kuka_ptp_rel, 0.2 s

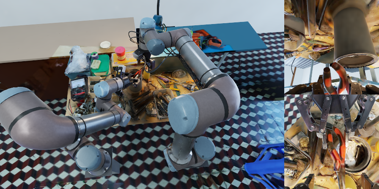R joints 102 -78 85 -95 -85 61, 520 -29 261, -6 6 -100, 74 67 0, 87. L joints 46 -89 141 -201 -92 2, 470 23 232, 60 -62 -50, 72 70 0, 43. Camera -118 30 1006, 50 -3 -86, -8 -100 -1

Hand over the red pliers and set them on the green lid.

R: PTP_REL {A1 -0.47, A2 0.32, A3 -1.42, A4 1.53, A5 -0.15, A6 -1.37}
R: GRIP(87.6)
L: PTP_REL {A1 0.29, A2 -1.25, A3 1.21, A4 0.05, A5 -0.25, A6 0.15}
L: GRIP(2.8)
